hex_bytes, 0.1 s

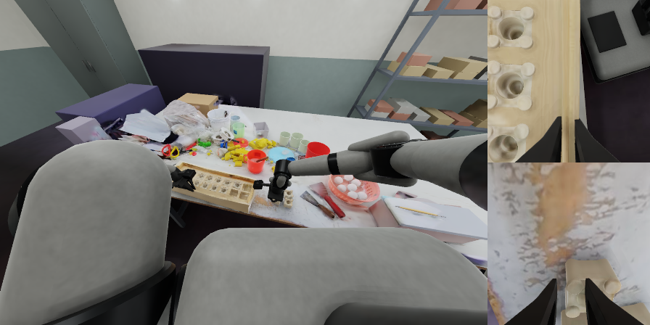R 153 624 349, 0 100 1, 29 -1 96, 21. L -254 582 378, 54 82 -18, -29 -1 -96, 9. Base. Camera 664, 0 72 70, 100 0 0

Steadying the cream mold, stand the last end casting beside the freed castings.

7F77EC7F880E7ED805C1E800800800800800800FFF800800800
